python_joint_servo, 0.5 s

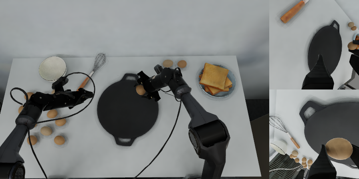R joints 17 117 -89 33 53 49, 409 -69 100, 9 51 -86, -74 -54 -40, 50. L joints 0 93 -57 -53 44 16, 364 167 145, 35 -56 -75, 16 -76 63, 59. Camera 67 -48 985, 36 1 -93, -2 -100 -1
right.servo_j([0.298, 2.048, -1.545, 0.577, 0.928, 0.864])
right.gripper.move(0.050)
left.servo_j([-0.009, 1.628, -0.999, -0.925, 0.776, 0.283])
left.gripper.move(0.059)

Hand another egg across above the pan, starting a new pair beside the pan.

right.servo_j([0.248, 2.059, -1.629, 0.122, 0.813, 0.523])
right.gripper.move(0.045)
left.servo_j([0.107, 1.823, -1.339, -0.345, 0.961, -0.033])
